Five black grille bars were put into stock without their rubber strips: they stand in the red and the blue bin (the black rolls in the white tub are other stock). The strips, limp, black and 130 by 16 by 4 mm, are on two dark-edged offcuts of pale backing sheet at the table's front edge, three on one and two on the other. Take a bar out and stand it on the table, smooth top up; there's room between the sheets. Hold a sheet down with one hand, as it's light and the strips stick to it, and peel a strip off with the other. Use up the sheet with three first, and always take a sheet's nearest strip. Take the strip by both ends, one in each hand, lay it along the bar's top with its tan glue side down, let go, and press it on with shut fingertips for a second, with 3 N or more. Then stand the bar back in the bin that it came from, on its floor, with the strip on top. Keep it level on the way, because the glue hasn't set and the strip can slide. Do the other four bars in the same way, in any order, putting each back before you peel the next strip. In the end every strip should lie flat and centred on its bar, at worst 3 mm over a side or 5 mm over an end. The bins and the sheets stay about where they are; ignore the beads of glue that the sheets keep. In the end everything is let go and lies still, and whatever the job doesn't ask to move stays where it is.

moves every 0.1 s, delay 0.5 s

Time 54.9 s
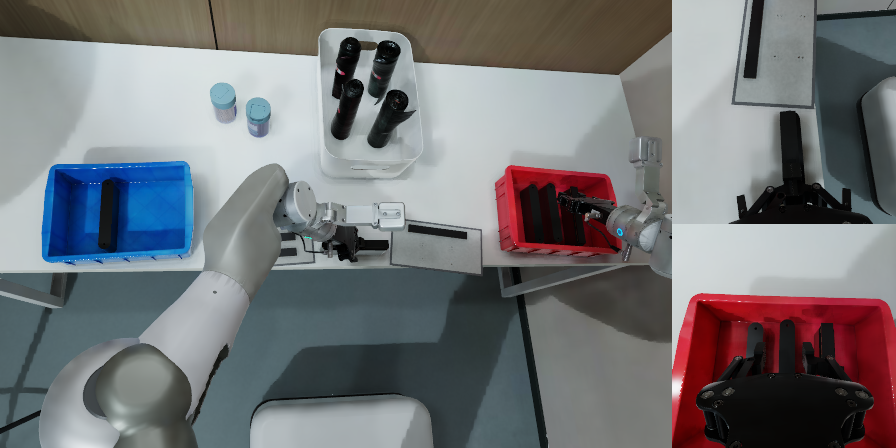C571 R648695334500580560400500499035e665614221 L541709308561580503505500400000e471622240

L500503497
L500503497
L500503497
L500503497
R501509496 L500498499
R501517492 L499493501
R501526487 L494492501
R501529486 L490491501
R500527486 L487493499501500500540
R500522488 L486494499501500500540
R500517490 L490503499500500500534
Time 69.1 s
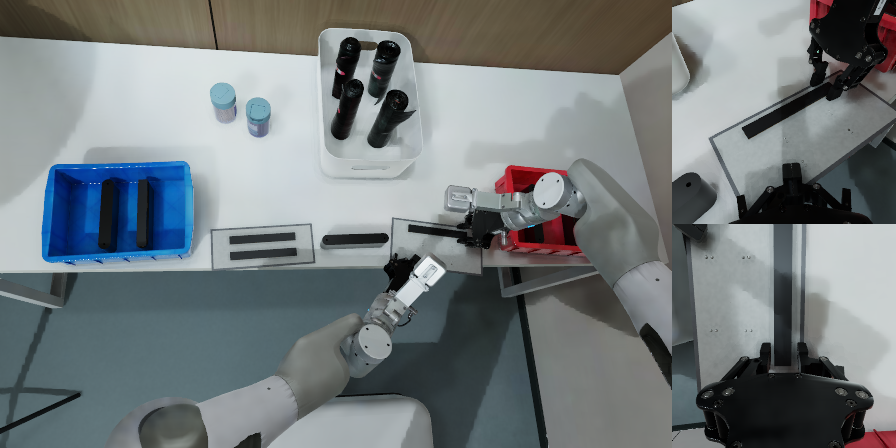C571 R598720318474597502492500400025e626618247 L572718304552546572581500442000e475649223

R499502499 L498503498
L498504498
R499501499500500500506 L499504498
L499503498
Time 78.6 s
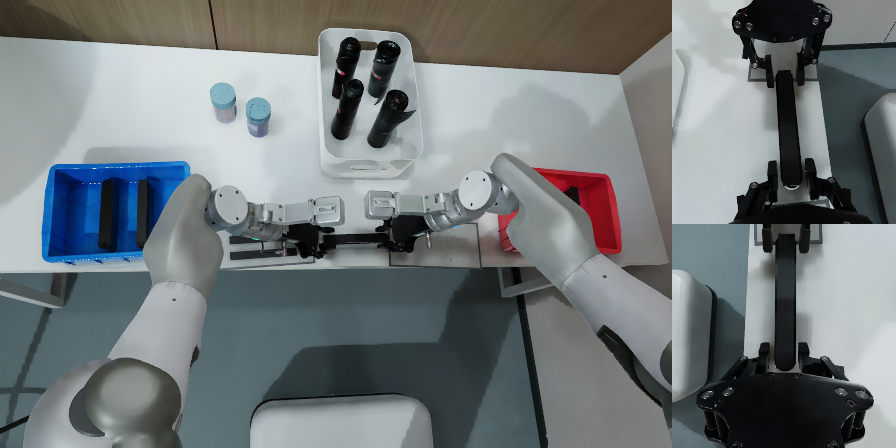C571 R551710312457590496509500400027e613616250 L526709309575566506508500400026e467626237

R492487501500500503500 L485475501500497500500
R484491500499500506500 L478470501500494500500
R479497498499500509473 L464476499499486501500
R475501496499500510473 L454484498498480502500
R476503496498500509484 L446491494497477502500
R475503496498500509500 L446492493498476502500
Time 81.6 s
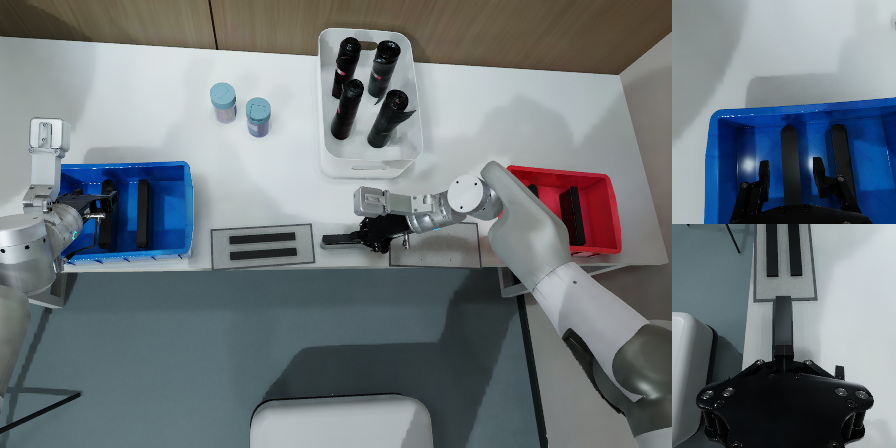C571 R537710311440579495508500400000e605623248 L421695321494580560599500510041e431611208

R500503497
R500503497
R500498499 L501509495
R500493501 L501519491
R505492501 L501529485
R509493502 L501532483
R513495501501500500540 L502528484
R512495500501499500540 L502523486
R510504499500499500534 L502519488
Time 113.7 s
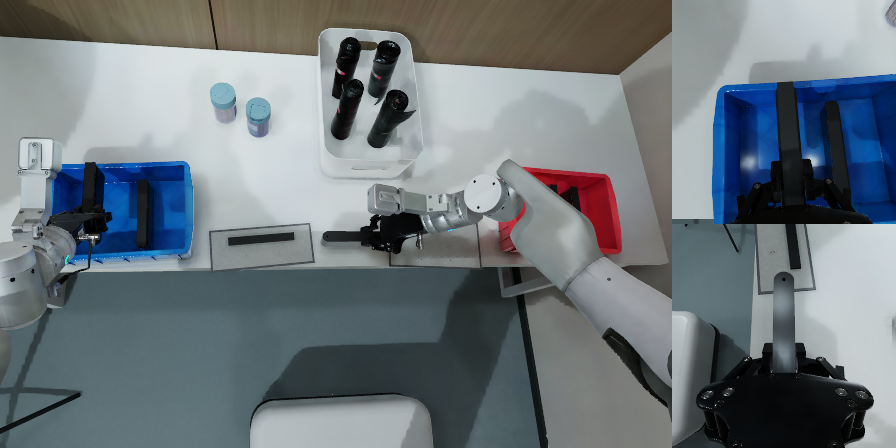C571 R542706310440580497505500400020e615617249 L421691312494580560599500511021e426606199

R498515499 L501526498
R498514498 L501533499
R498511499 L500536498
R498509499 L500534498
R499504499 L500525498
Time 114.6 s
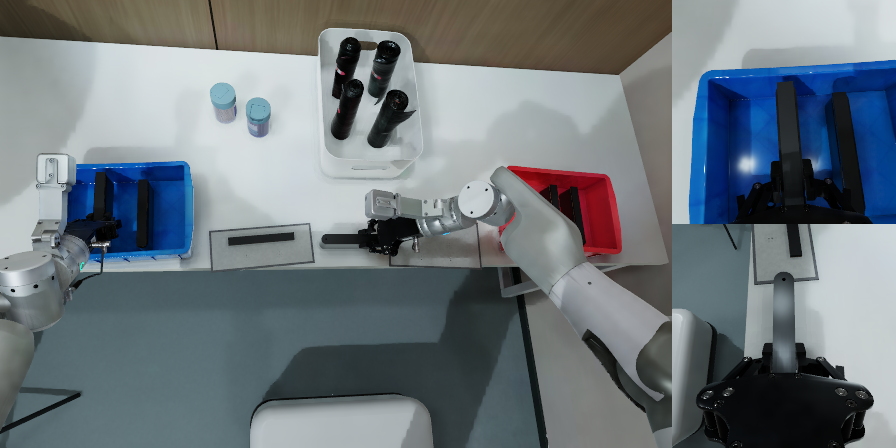C571 R542712311440580497505500400021e611622248 L422704312494579561599499511021e428611203

L499503499
L500502498
L500502498
L500502498
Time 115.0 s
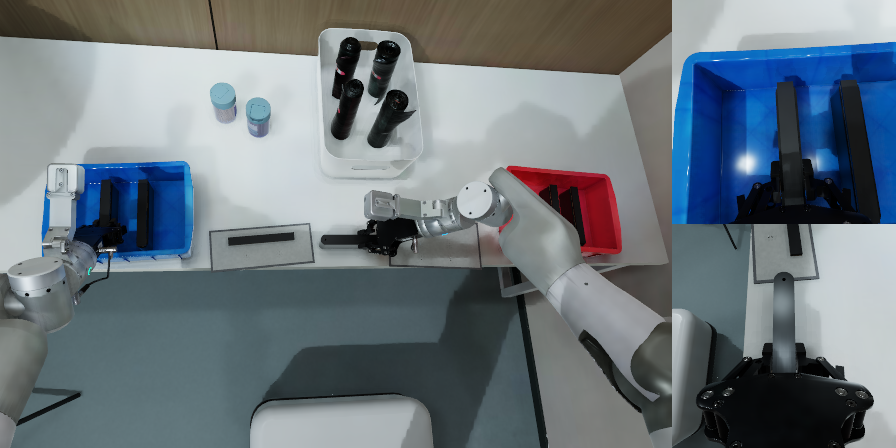C571 R542713311440580497505500400021e611622248 L422711312494579561599499511021e430614205

L500502498
L500502498
L500502498
L500502498
L500502499
R500500500500500500517 L500502499499500501516
R500500500500500500517 L500502499499500501516
R500500501500500501513 L500500500500500500512
L500497502
R498499501 L500497502
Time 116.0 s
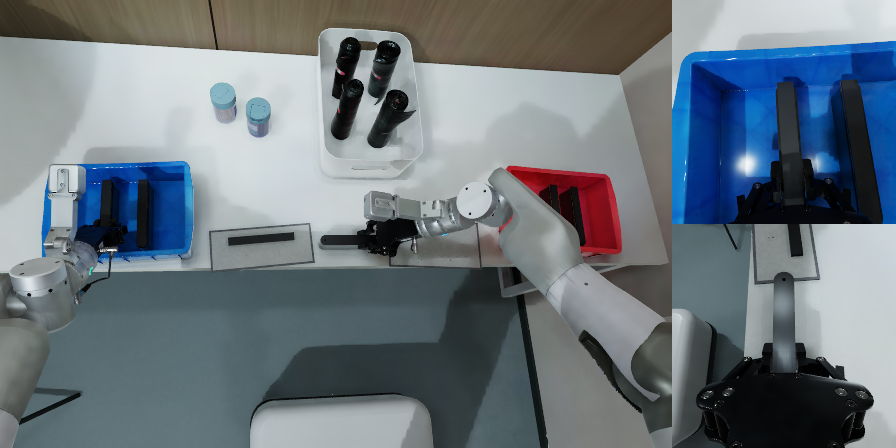C571 R542713311440580497505500400021e611622248 L422711312494579561599499511021e430615205

R497498500 L500498501
hold
R500492501 L499491505
R500485501 L498484510
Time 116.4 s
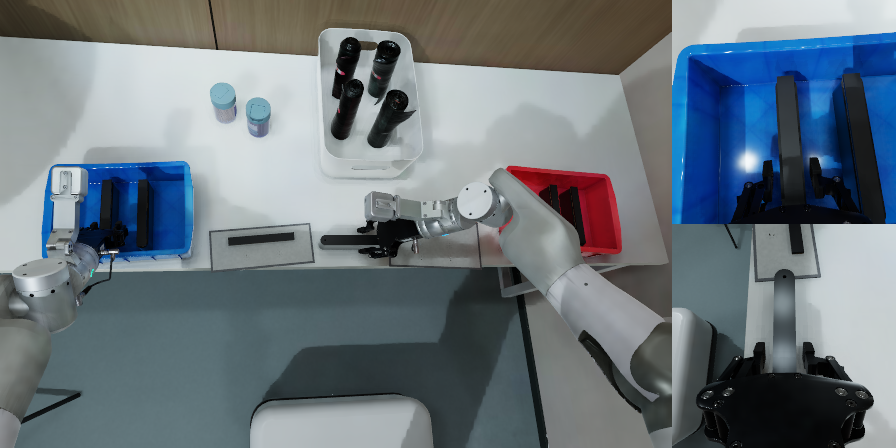C571 R542713311440580497505500400036e611622248 L422712311493580560599500511035e430615205

R498475502501503501500 L498471516
R495470500501505501500 L497463520
R486479497503511504500 L502462519500504501500
R477490495504517507500 L507465516499507501500
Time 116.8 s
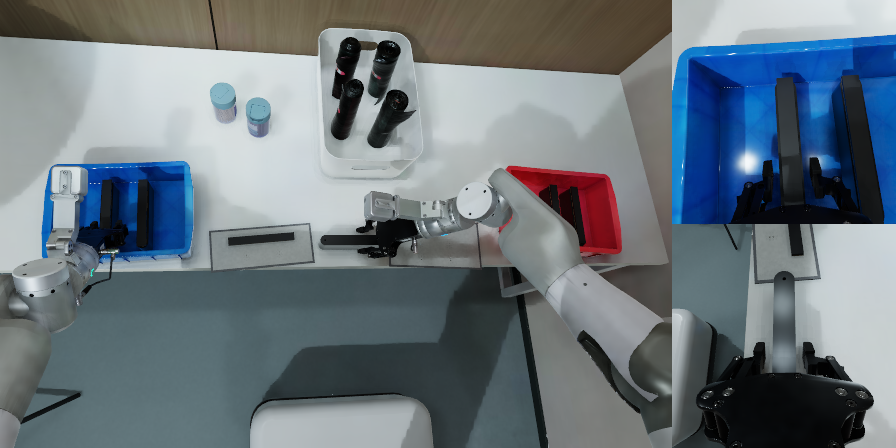C571 R541713310440580496505500400036e611622248 L422712312493580560599500511035e430614206

R473499487503519509464 L518479506497514502500
R471502486503520509464 L528492499496521504500
R471504485503520509477 L533500494495523504500
R470503486503520509500 L534500494495523504500
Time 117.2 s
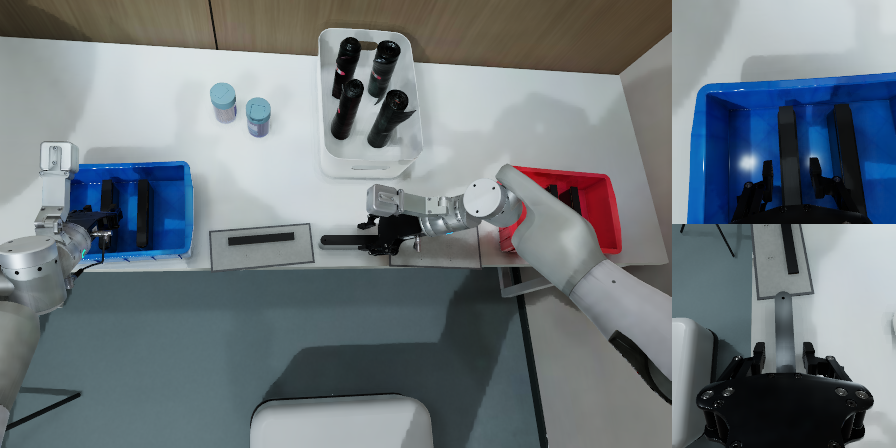C571 R539704311438579502498501400036e619617249 L422701317494580559600500510035e430611207

R471504486503520509500 L535500494495524504500
R470504485503520509500 L536499494495525504500
R468504484502520509500 L535499495495524504500
R467503485502520509500 L536499496495524504500
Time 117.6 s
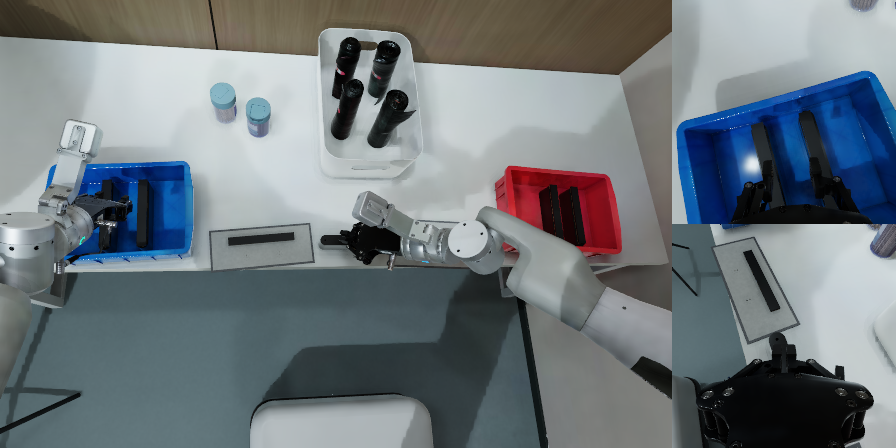C571 R527702309433568530465507407000e627622245 L432695318506583555598505482035e430607209

R468504486503520509500 L535499496495524504500
R469505486503520509500 L534499496495524504500
R478514491502514507500 L534500496495524504500
R484521496501509504500 L534501495495524504500
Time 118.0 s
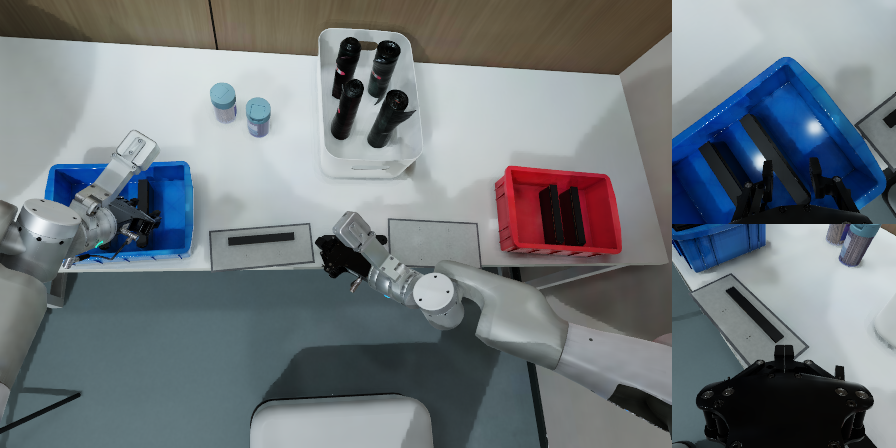C571 R516703306439558555437506423000e623633241 L446695314519588543585507448035e432605213

R497524503500505501500 L534510496495524504500
R497522502 L534519498495524505500
R502514504 L533530499495524505500
R500505500 L532538498495523504500
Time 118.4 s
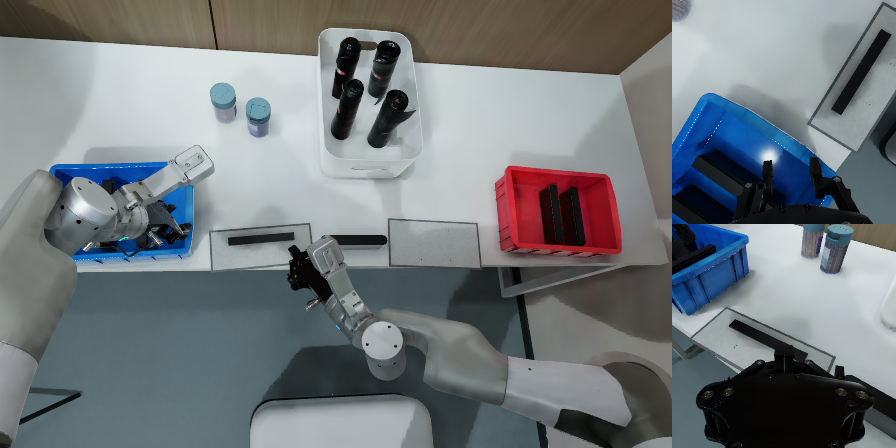C571 R505704302449548571419501441000e612644236 L458696311526592530565506424035e436603219

L522532498496516503489
L515522498497510502489
L506510499499504501492
L503504499
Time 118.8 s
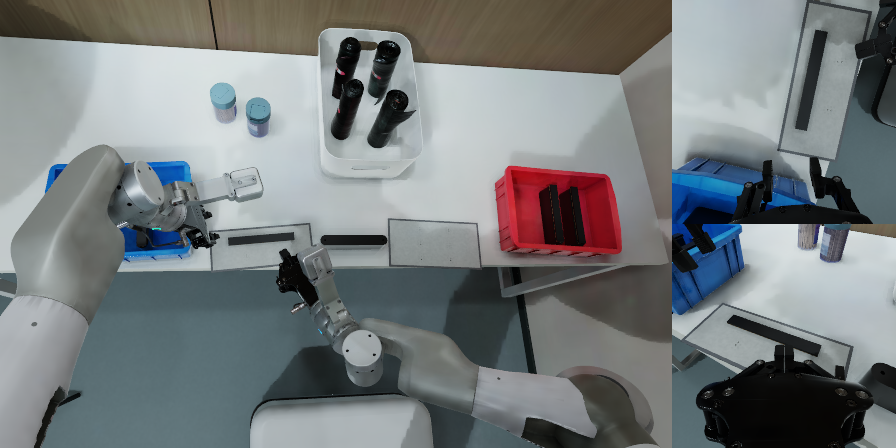C571 R503713303452547574416499446000e605648232 L473702310528595512530503405035e446604230

hold
hold
hold
hold
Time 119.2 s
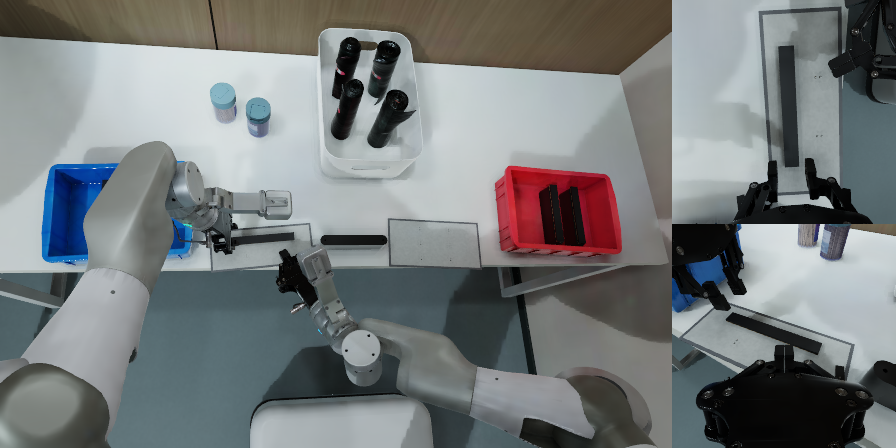C571 R503713303452547574416500446000e604648232 L480711309526596504514500401025e455610236

R500507500 L499509499
R500514500 L499517499
R501516499 L501518498
R501513499 L502514499
R500509499 L502511500
R500507499 L502510500
R500504500 L502505500
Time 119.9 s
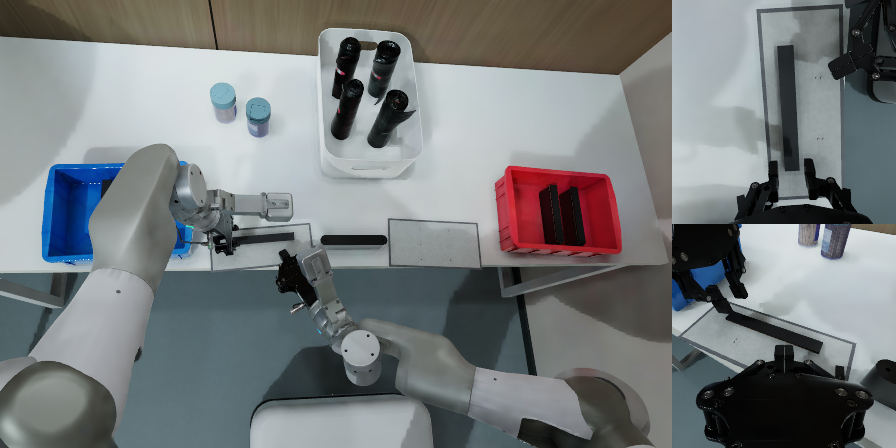C571 R503715303452547574416499445000e603649231 L479714309526596504514500401025e456611237

R501504499 L502504499
R502503499 L502504498499501500486
R502503499 L502504498499501500486
R502503499 L502504498500500500490
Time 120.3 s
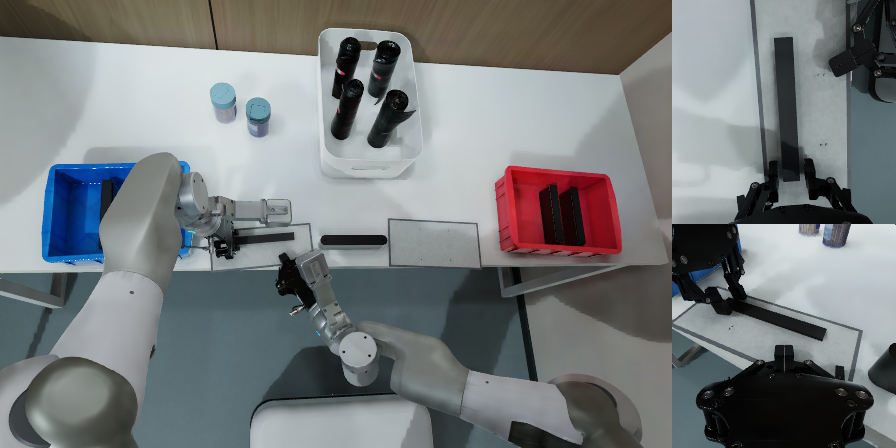C571 R503719303452547574416500446000e601650230 L479718309526597504514500401024e459615237

R502503499 L501503498500500500495
R502503499 L501503498500500501495
R501503499 L501503498499500501495
R501503499 L501502498499501500505
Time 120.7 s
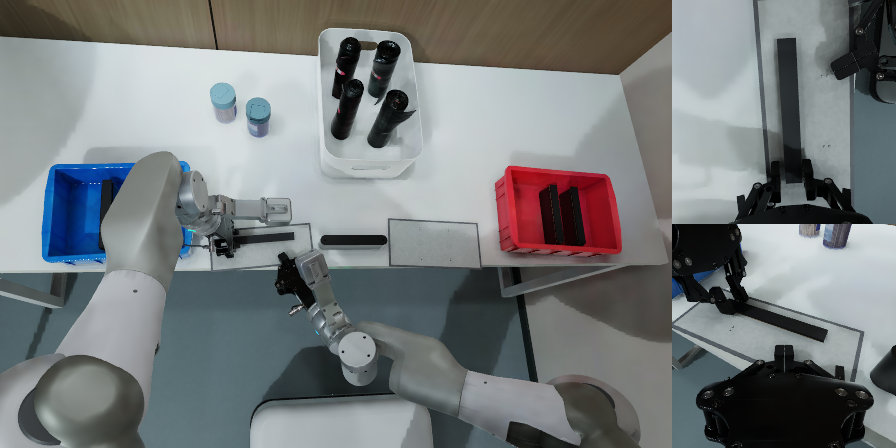C571 R502719303452546574416499446000e601650230 L480719309526596504514500401015e460615238

R501503499 L501503498
R501503499 L501503498
R501503499 L501503498
R501503499 L501503498
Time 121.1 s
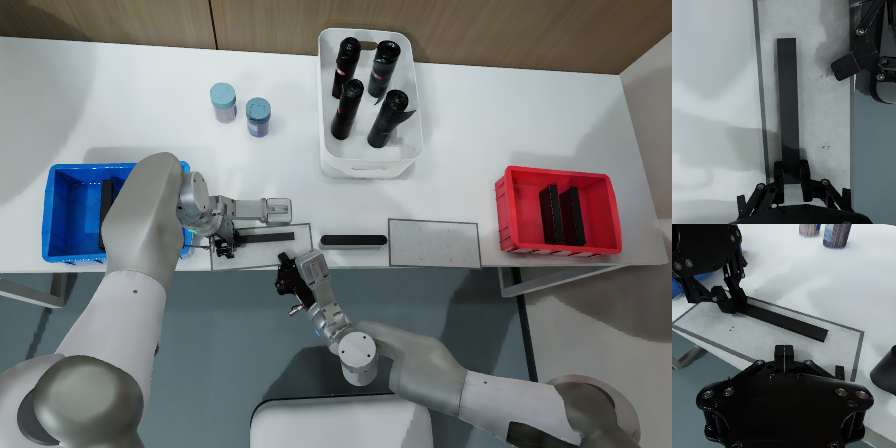C571 R502719303452546574416499446000e601650230 L480719309526596504514500401015e460615237

R501503499 L501503498
R501503499 L501503498
R501503499 L501503498
R501503499 L503496499
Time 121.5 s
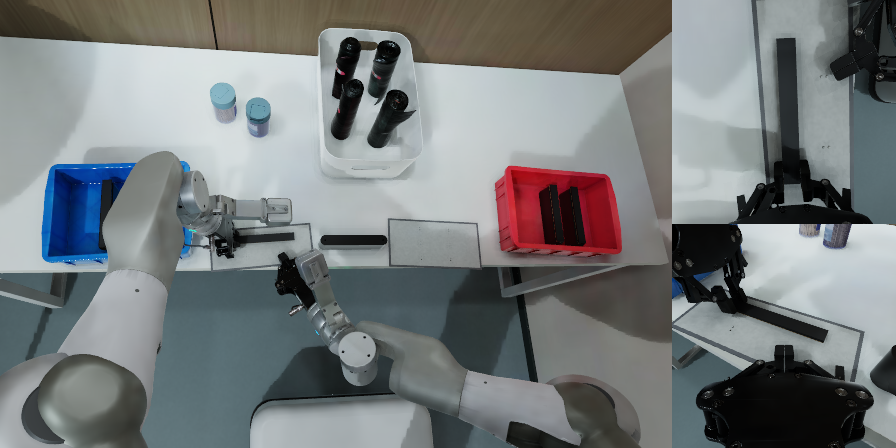C571 R502719303451546574416499446000e601650230 L480719309526596504514500401015e460615238

R501503499 L504490500
R501503499 L505483503
R502503499 L506480504
R502503499 L509476505501500497500
R502503499 L510474506502500496500
R502503499 L508470505502500494500
R502503499 L505468503502500492500
R501503499 L502470500502500491500
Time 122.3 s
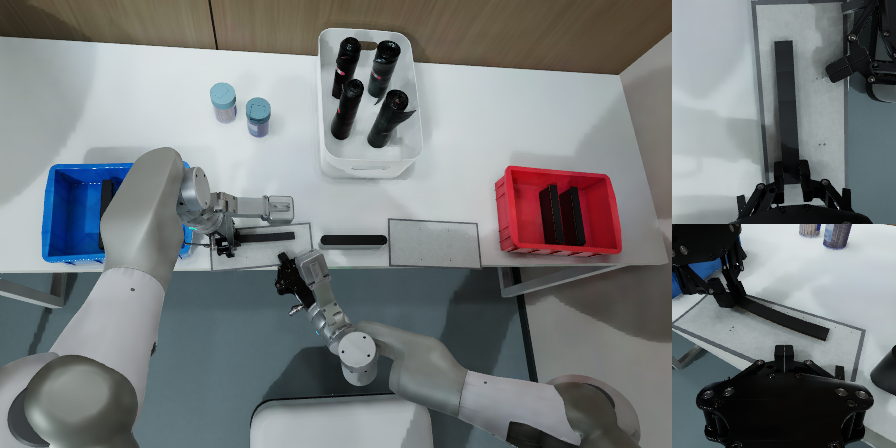C571 R502719303451546574416499446000e601650230 L480715309525597503514499401015e458613237

R501503499 L502473497502500491500
R502503499 L501484499501500495500
R502503499 L500494501
R501503499 L502498501
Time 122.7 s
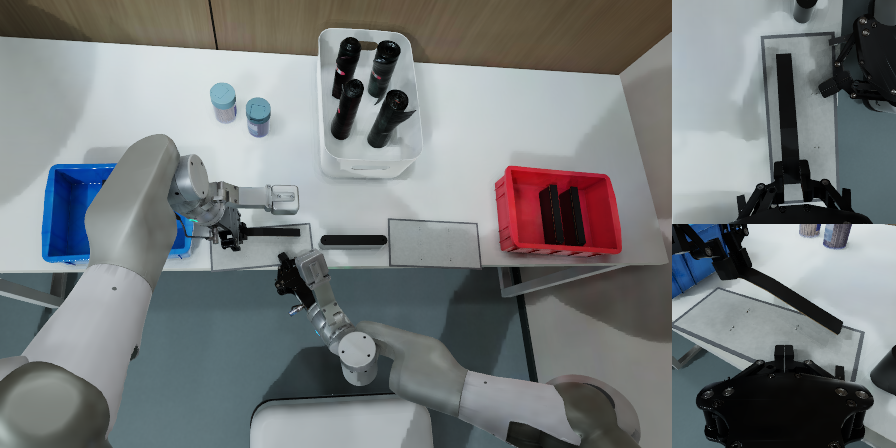C571 R502719303451546574416499446000e601650230 L484704310533594504514499401015e454608236

R501503499 L502498501
R502503499 L502498501
R502503499 L501498501
R502503499 L501499501
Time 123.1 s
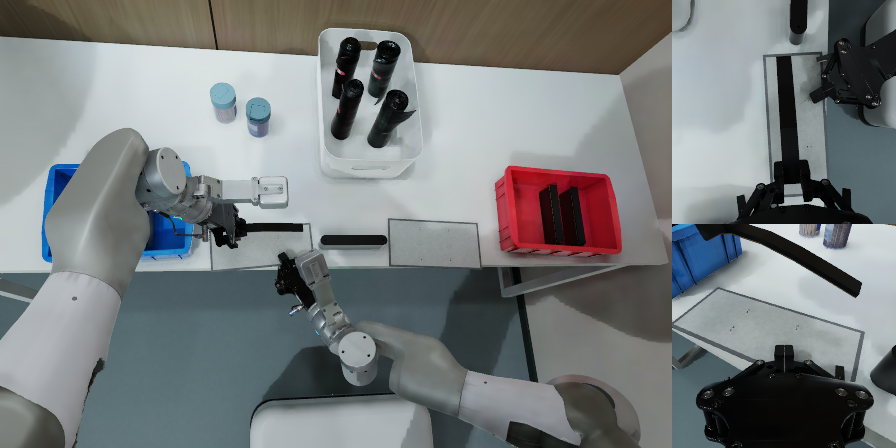C571 R502719303451546574416499446000e601650230 L484698309540591505514499401015e450605233

R501503499
R501503499
R502503499
R501499502 L500498500
R500495505 L500497500
R506483502 L501495500501500497500
R511471497 L500495500501500495500
R519468500501495500500 L506497499501500496500
R523472502501489501500 L513500499500500497500
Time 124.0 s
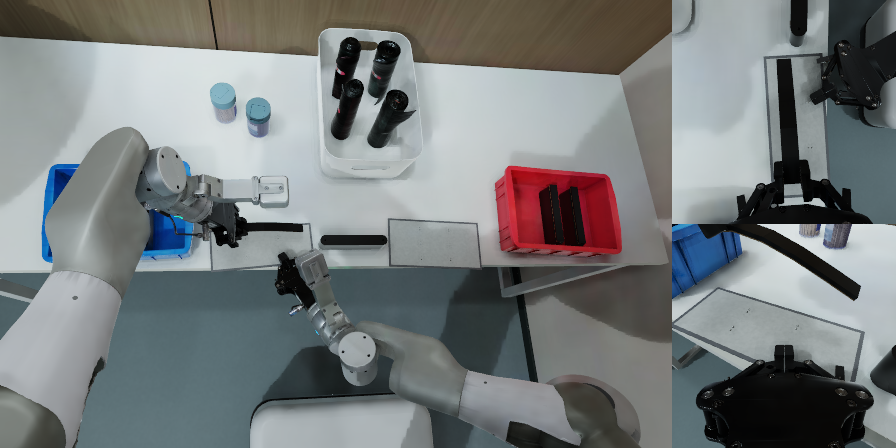C571 R502719303451546574416499445000e601650230 L484697309540591505514500401015e450605233

R536480511501484500532 L524501498
R540486512501479500532 L530503499500502500500
R545487517502478499525 L535503499500503500500
R544487517502477499507 L535502500500503500500
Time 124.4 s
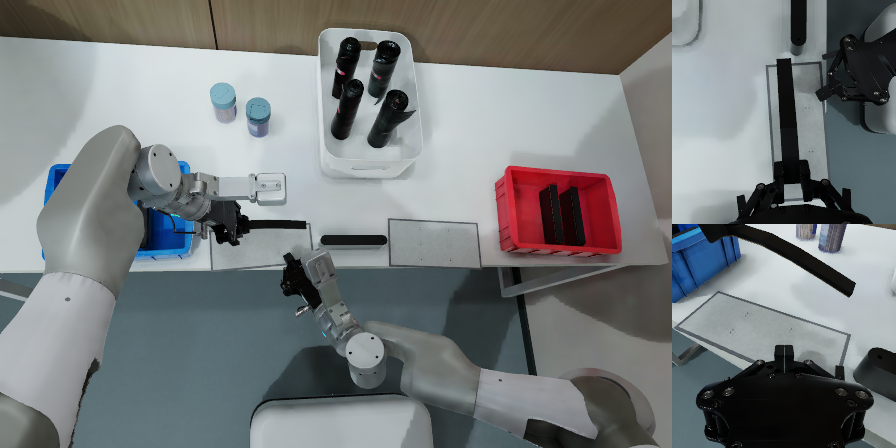C571 R506712301449548572418500442000e611646233 L486695310545589507513501401015e449605233

R543487518502477499500 L535501500
R545488519502478499500 L535501500500502500500e514497511
R544488519502479499500 L535502500500503500500e516497511
R544489519502479499500 L533503500500503501500
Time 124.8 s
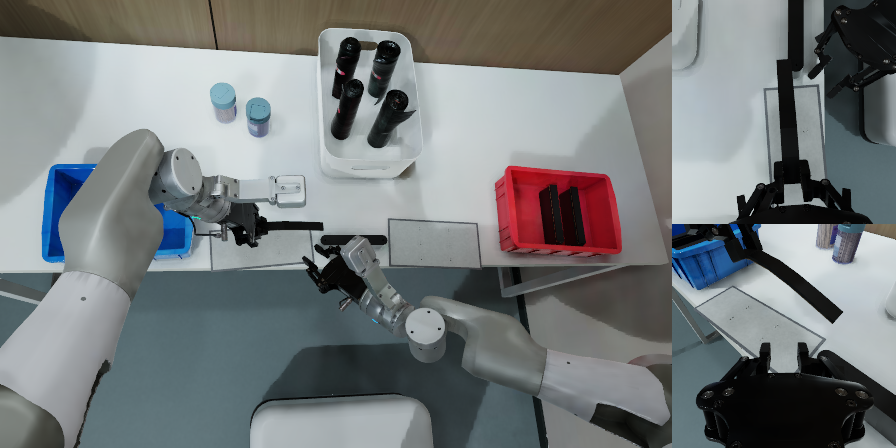C571 R518708302433548556435499424028e628639236 L495695309546588506512500401015e450605234

R543489518502478499500 L534502499499503500500
R541490518502478499500 L534502499
R530492516502484499500 L526503500
R520493514501490500500 L517503499500501500500
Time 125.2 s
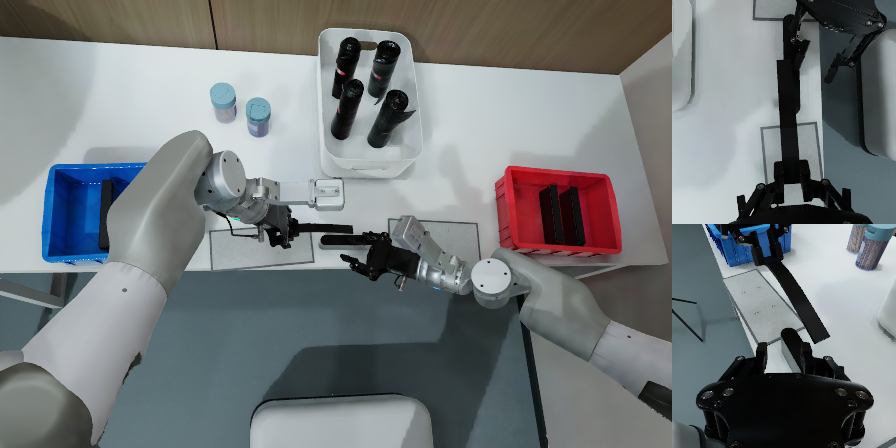C571 R537704305417549525470499404032e636629239 L510696309547588504509500400015e456605238

R508496507501495500500 L507502499
R500499505e494501501 L502502499
R499498502 L500502499
R499497502 L500502499
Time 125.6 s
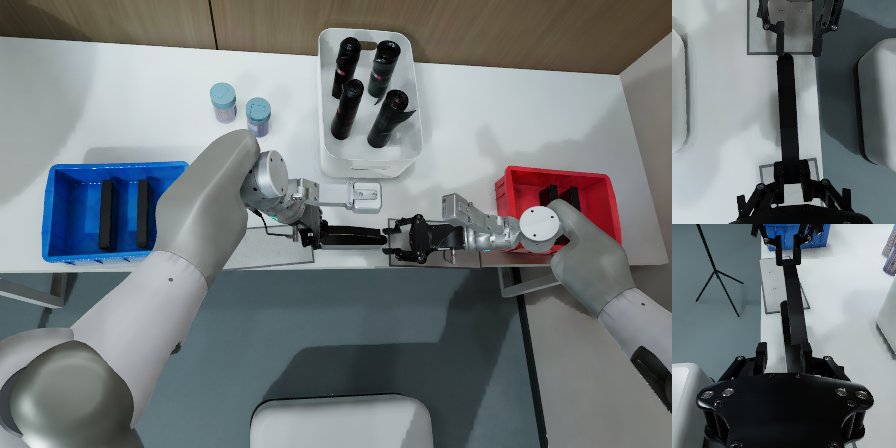C571 R552701309413550501499499400032e630627242 L522696309547588503506500400015e461605241

R499497502 L500502499
R498497502 L500502499
R499497502
R499498501
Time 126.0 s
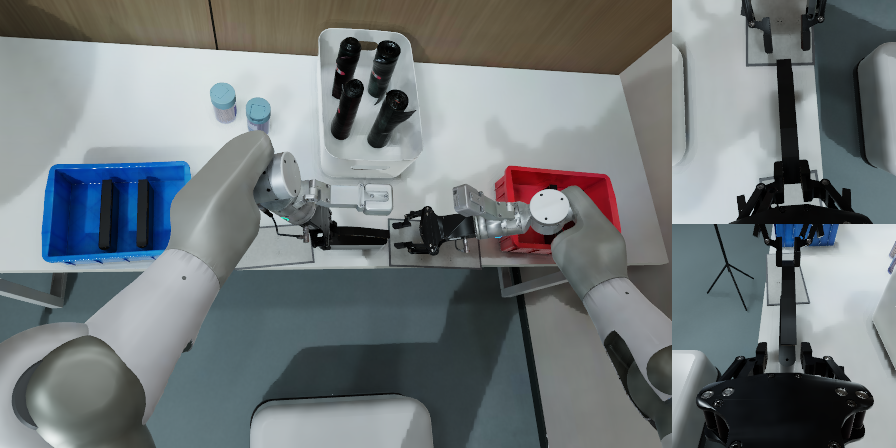C571 R556701310414550495505500400032e621629244 L525696309547588503505500400015e463605241

hold
hold
hold
R494502501
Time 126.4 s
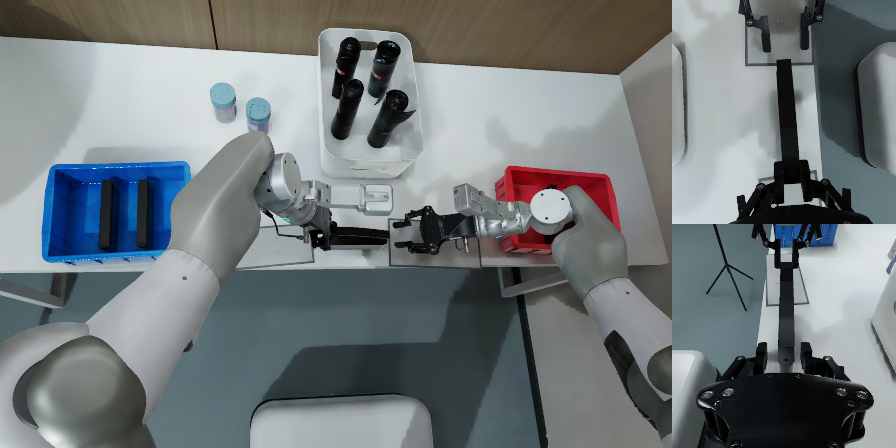C571 R556700311414550495505500400032e621629244 L525696309547588502505500400015e463606241

R486504501
R481505497
R483505496
R491503497499500500480
R496502497499500500480
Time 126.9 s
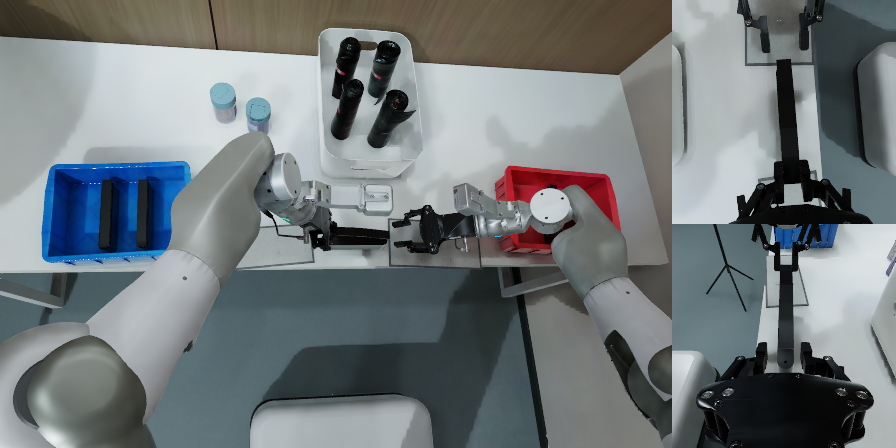C571 R556700311414550496505500400032e621629244 L525696309547588502505500400015e463606241

R500502498499500500487
R501502499
R500502499
hold
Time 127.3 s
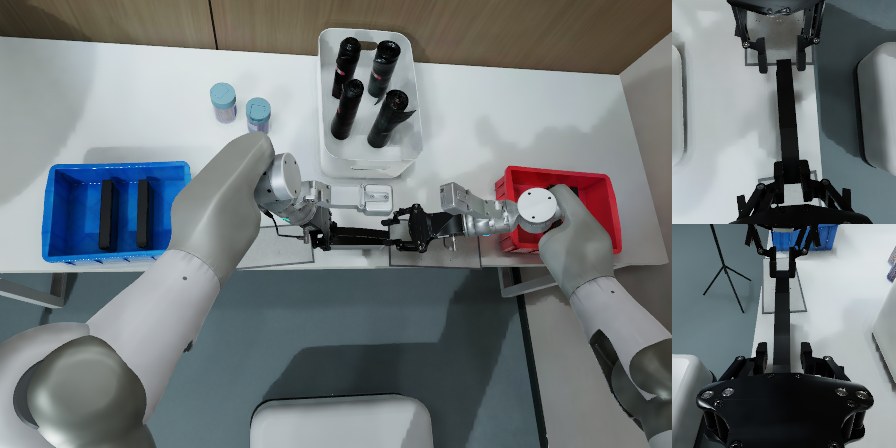C571 R550701311413550496505501400029e616630244 L525696309547588502505500400015e463606242

hold
hold
hold
hold
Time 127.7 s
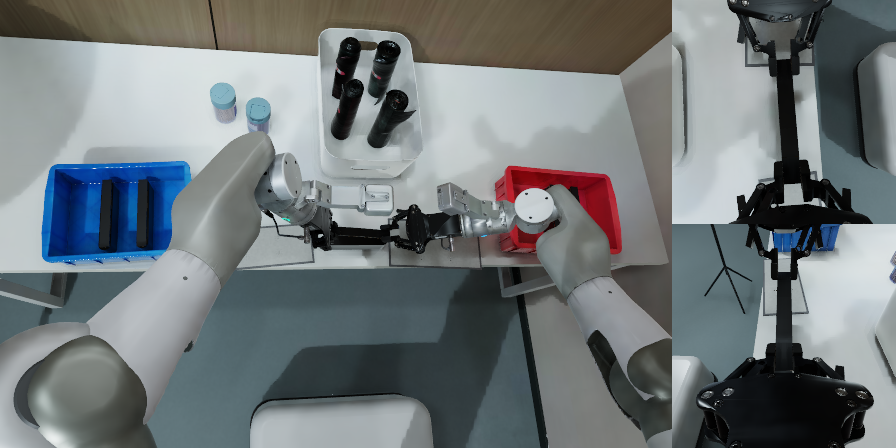C571 R550701311413550496505500400015e616630244 L525696309547588502505500400015e464606242

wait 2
R500505500501500495500 L499509500500500502500
R501509500501500491500 L499517500500500504500
R503508500501499489500 L500523500500500505500
R502510500501499488500 L501524501500500505500
R501509500501500491500 L501520500499500504500
R501507500501500495500 L501514500
R501506500 L501509501
R500506501 L500508501
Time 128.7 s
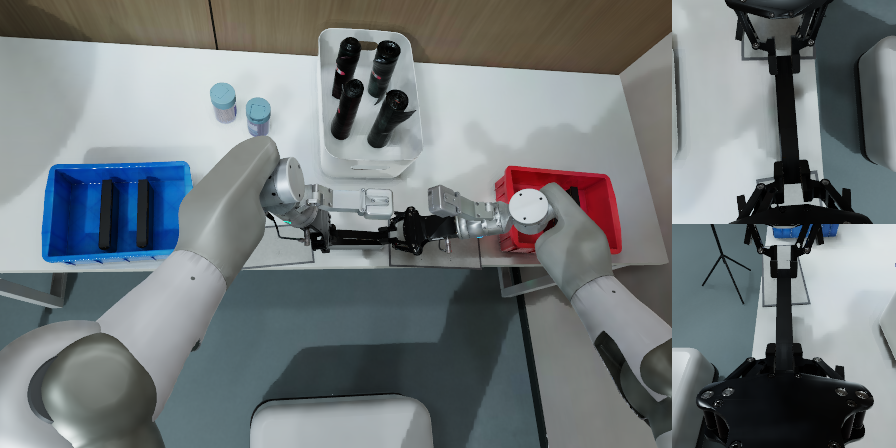C571 R549704311418557496505500400015e619629245 L525701309544590502505500400015e465607242

R500505500 L500505500
R500502500 L500502500
R500500500500500500512 L500500501501500501514
R500500500500500500512 L500500501501500501512
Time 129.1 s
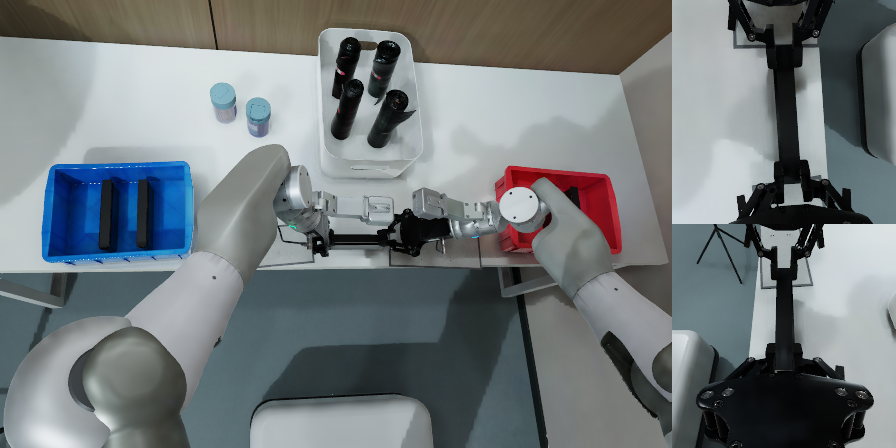C571 R550708311424565497505500400015e619626246 L525708309540592502505500400015e469611243

R500500500500500500509 L501499500500500500509
hold
hold
hold
